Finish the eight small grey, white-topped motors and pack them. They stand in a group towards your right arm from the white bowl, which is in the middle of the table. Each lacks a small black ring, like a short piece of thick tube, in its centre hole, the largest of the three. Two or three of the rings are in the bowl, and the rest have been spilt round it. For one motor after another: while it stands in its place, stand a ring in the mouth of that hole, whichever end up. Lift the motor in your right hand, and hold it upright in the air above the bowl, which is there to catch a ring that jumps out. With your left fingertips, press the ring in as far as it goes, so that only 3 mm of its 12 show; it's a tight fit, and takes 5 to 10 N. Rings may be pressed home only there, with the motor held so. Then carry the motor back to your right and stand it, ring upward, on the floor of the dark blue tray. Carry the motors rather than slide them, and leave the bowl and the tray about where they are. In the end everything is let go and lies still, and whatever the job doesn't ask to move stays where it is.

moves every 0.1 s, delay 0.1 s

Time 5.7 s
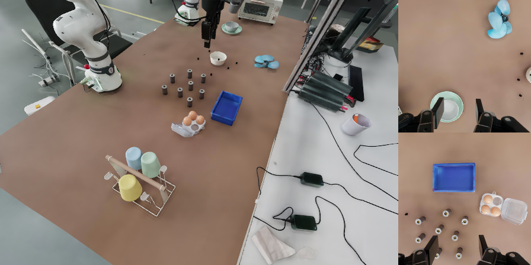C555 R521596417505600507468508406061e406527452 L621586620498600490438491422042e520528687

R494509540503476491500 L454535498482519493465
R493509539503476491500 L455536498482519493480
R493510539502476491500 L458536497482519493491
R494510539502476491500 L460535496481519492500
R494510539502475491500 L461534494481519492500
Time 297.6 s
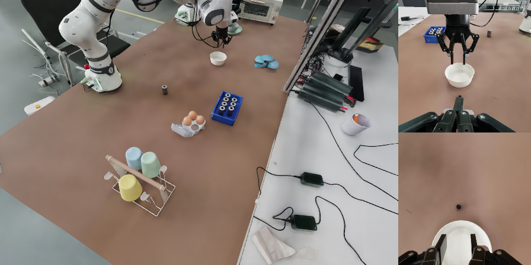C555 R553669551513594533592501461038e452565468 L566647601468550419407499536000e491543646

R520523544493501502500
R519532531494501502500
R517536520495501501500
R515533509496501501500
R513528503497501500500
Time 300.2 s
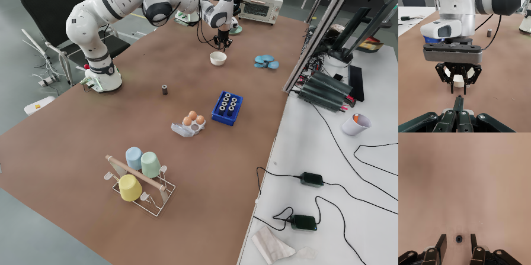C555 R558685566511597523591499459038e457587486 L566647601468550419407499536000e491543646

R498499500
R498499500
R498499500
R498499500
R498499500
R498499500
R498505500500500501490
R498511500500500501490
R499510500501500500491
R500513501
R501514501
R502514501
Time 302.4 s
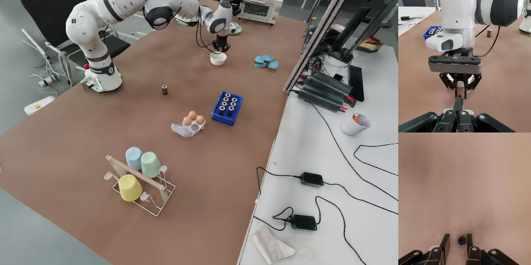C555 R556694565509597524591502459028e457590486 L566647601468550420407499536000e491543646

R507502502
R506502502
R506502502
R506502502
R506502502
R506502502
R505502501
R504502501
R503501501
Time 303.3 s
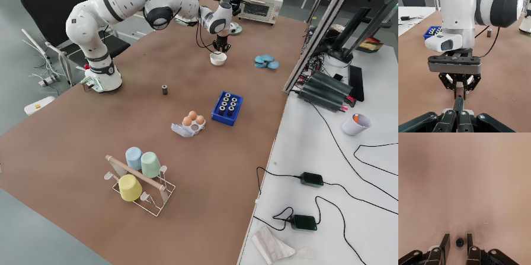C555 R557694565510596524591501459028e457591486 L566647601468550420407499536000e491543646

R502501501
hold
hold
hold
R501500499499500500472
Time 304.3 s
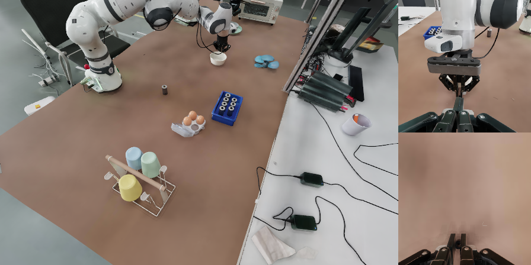C555 R558694566511596524591500459012e457592487 L566647601468550420407499536000e491543646

hold
hold
R499500498
R498500498
R497488496
R495476495
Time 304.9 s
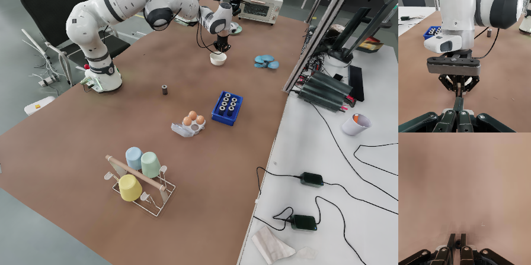C555 R558694566511596524591500459012e457592487 L566647601468550420407499536000e491543646

R494459494
R492445494
R484441488
R476443481
R462457467500500504490
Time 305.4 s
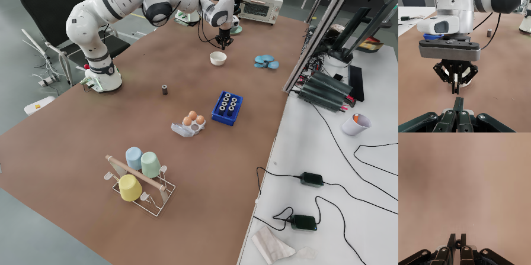C555 R561681566514596524592497460012e456585486 L566647601468550420407499536000e491543646

R450470455500500504490
R436483441500501504490
R425491431500501504490
R416494423500501504490
R411494420499501504490
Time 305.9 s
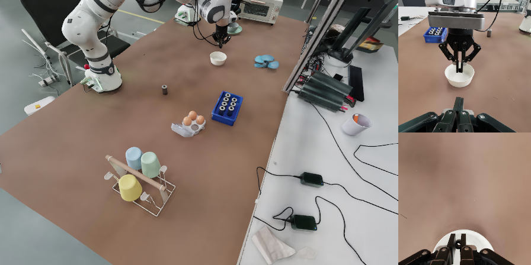C555 R551673551513596524592497460011e452566473 L566647601468550419407499536000e491543646

R409493419499501503490
R409493419499501503490
R409493420
R411494419
R413494419
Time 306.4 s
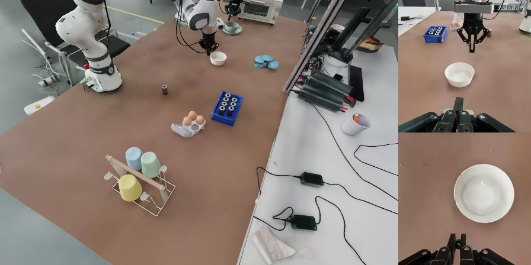C555 R529673525511596526592500461011e437546457 L566647601468550419407499536000e491543646

R415495419497502501490
R416497418497502501490
R417499417495502500490
R421500418494503500490e420460548
R435505432492503500490e436469558
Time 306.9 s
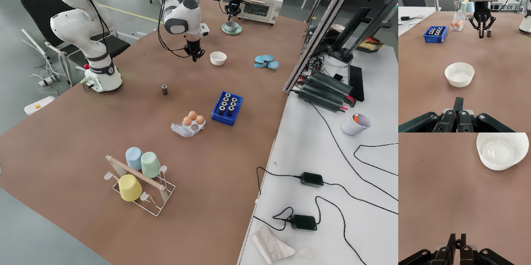C555 R506669502510594532593503462011e417533450 L566647601468550420407499536000e491543646

R440510434489503502490e443477588
R447513442488503502490
R444511435488503502490
R442507427488503501490
R441503423489503501490
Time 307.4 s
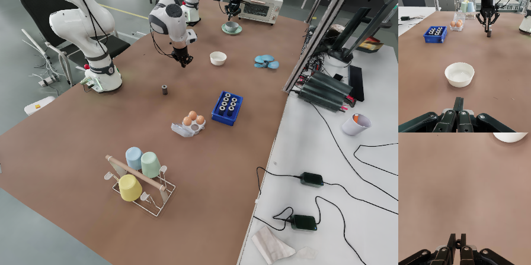C555 R489671485510594532593503463011e401526465 L566647601468550419407499536000e491543646

R441500425491504500490
R445500434493504500490
R447501442494504500490
R452506452496504500490
R456510459497504500490
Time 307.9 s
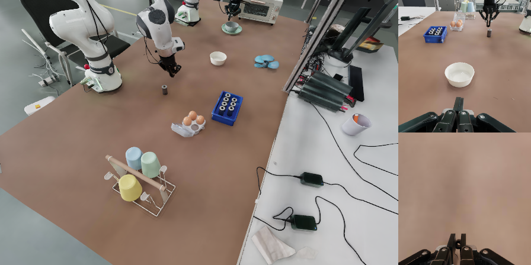C555 R474672463510596527593501463011e392525479 L566647601468550419407499536000e491543646

R465515471497504500490
R473520479497504500490
R480520485497504500490
R483520490499504500490
R485517493500504500490
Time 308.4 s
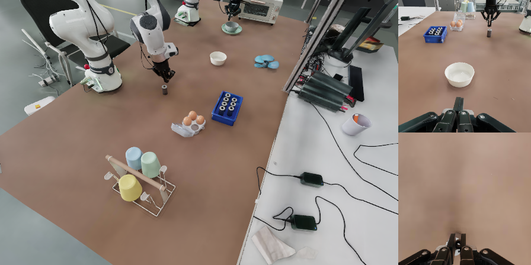C555 R468676456510597524593499463011e391525478 L566647601468550419407499536000e491543646

R486513493501504501490
R486510493500504501490
R486508492500504501490
R487507492499504501490
R487507492499504501490
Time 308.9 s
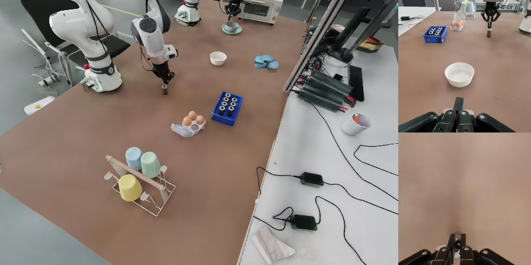C555 R467678456510596524593500463011e393525475 L566647601468550419407499536000e491543646

R487507492499504501490
R487507492500504501490
R487507492500504501490
R487507492500504501490
R487507493500504501490
R487507493500504501490
R488506494500503500490
R489506495
R489505496
R489505495499503501490
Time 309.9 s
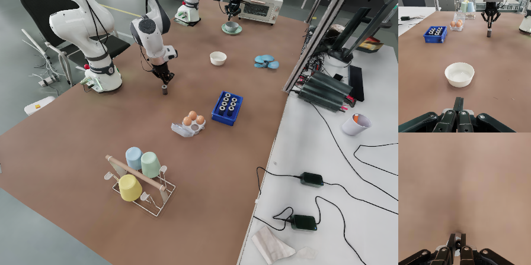C555 R467678455510596525592500462011e394525475 L566647601468550419407499536000e491543646

R489505495499503501490
R489505495499503501490
R489505495499503501490
R489505495499503501490
R489505495499503501490
R491504496
R494503497
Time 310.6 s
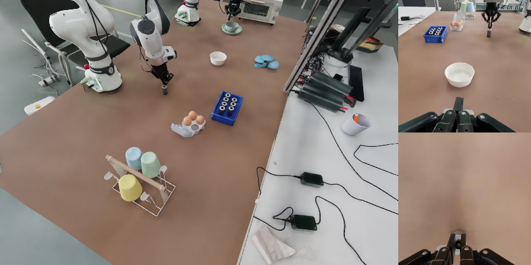C555 R465679454510596525592500461011e394525475 L566647601468550419407499536000e491543646

R497501498
hold
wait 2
R500500499
R500501499
R500503499
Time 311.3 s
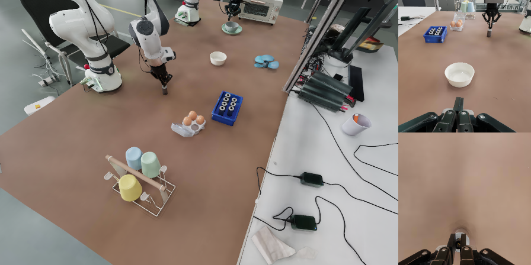C555 R464680454510597524591500459011e394525475 L566647601468550419407499536000e491543646

R500504499
R500504500
R501505501
R501505501
R501506501
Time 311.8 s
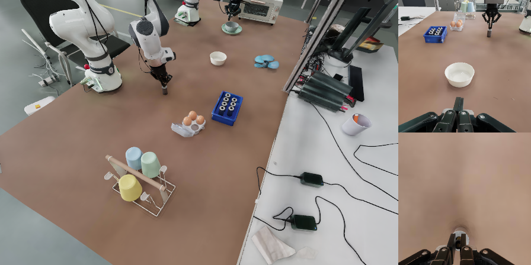C555 R464680453510597523591500459011e395525474 L566647601468550419407499536000e491543646

R501505502
R501503502
R501502502
R502501501
R502501501
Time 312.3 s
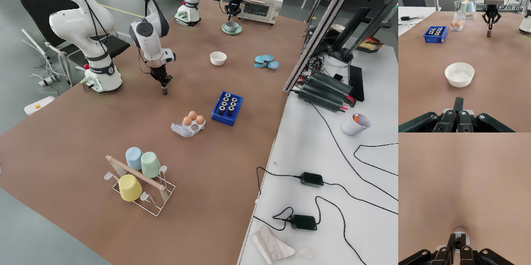C555 R464681454510597523591500459011e396525472 L566647601468550419407500536000e491543646

R502501501
R502501501
R502501501
R502501501
R502501501
R502500501
R502500500
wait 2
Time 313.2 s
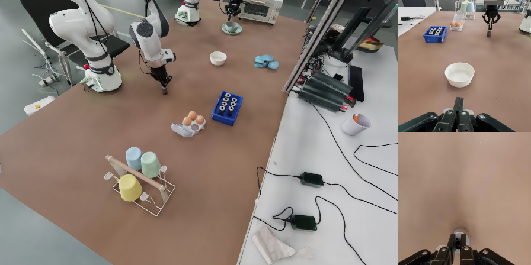C555 R464682454511597523591500459011e396525471 L566647601468550419407500536000e491543646

hold
R501500500500499500539
R501500500500499500539
R501500500500500500539
R500500500500500500527
R500500500500500500513
